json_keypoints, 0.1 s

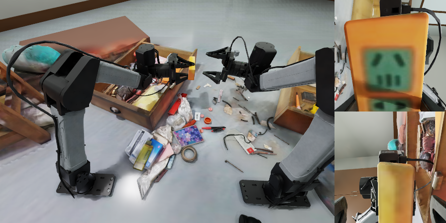R 431 -129 220, 35 94 -2, -6 1 -100, 84. L 399 -57 212, 5 -100 -3, 8 -2 100, 51. Camera -82 -2 555, 61 7 -79, 5 -100 -5
{"right": {"points": [389.9, -241.9, 222.1, 434.5, -129.6, 272.2, 428.4, -129.1, 168.3]}, "left": {"points": [393.0, 63.3, 215.9, 401.8, -57.4, 247.7, 396.4, -55.6, 177.3]}}

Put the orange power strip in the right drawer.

{"right": {"points": [389.9, -241.9, 222.1, 434.3, -129.6, 271.6, 428.6, -129.2, 168.9]}, "left": {"points": [393.1, 63.4, 219.6, 400.2, -56.7, 231.0, 398.4, -56.1, 202.3]}}
